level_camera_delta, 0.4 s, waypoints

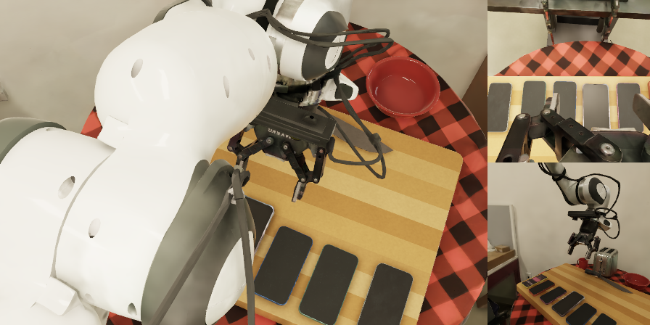R 35 839 414, -22 82 -52, -92 0 40, 88. Camera 1146, 0 88 48, 100 0 0

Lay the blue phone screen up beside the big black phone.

R500501501500500500501
